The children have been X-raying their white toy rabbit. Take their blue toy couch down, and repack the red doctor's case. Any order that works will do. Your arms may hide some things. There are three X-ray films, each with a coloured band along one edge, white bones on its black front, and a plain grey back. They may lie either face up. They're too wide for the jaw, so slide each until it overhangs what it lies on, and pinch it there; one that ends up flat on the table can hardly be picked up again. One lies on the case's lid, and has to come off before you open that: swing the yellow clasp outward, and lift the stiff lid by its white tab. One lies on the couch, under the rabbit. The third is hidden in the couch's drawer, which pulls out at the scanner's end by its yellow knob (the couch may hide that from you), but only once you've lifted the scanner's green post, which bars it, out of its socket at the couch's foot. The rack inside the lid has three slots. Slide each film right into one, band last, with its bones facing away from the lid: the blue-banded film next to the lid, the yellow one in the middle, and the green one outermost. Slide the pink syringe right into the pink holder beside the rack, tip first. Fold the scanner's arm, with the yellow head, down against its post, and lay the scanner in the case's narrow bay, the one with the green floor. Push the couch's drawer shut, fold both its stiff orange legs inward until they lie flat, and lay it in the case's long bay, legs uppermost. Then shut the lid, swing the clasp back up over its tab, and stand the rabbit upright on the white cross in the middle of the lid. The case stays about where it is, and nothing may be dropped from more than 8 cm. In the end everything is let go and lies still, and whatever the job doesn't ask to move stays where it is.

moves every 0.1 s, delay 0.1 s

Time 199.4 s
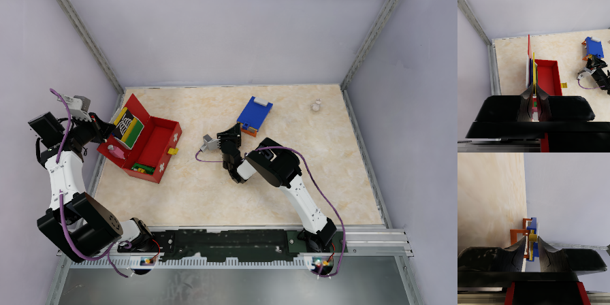C562 R506702394497505600500400505022 L395661366530534589595487473009

R500503498499499499483 L499499501
R500503498499499499483 L498490501500499499500
R500503498499499499483 L496481501499499498500
R498506491 L506468498
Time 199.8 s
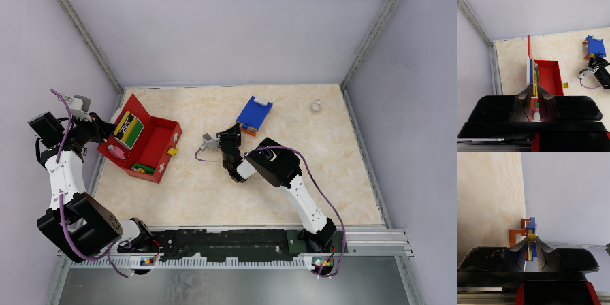C562 R506702394497505600500400505018 L395660367530534589595489472011

R496509484499501499490 L516460494500498499500
R492509476 L524467489499498498500
R491509470 L527473486497497497500
R487507464499501500490 L520479487497496496500
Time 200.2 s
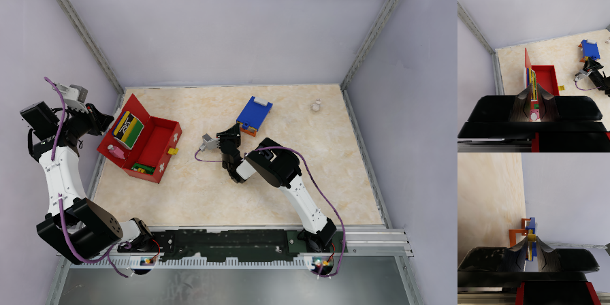C562 R505702393497505600500400505018 L399649367531532589595492469011

R487505462499501502490 L513486489496495496500
R488505463 L506495492496495495500
R489505464 L503499493496495495500
R490504464 L499503495496495495500
